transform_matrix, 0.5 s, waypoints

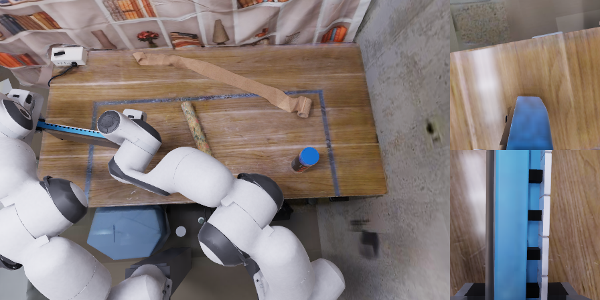R 519 245 159, 9 -3 -100, 97 -21 10, 31. L 603 621 172, 7 -3 -100, 97 -21 8, 28. Camera 199 -47 1152, 26 -2 -96, -6 -100 1
right matrix: 0.210 0.973 0.094 0.519 0.978 -0.208 -0.029 0.245 -0.008 0.098 -0.995 0.159; gripper: 0.031
left matrix: 0.212 0.975 0.073 0.603 0.977 -0.210 -0.029 0.621 -0.013 0.078 -0.997 0.172; gripper: 0.028

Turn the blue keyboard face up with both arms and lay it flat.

right matrix: 0.059 0.866 0.496 0.547 0.998 -0.051 -0.030 0.237 0.000 0.497 -0.868 0.169; gripper: 0.021
left matrix: 0.054 0.868 0.494 0.568 0.999 -0.046 -0.029 0.627 -0.002 0.495 -0.869 0.168; gripper: 0.017
